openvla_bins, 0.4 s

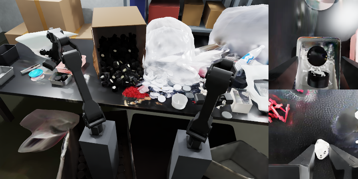R 411 97 960, 1 67 74, 100 -1 0, 15. L -492 -140 1081, -42 63 66, 18 -65 74, 53. Camera 714, 0 -76 -65

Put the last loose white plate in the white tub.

129 99 104 128 128 128 30 128 128 128 128 128 128 163
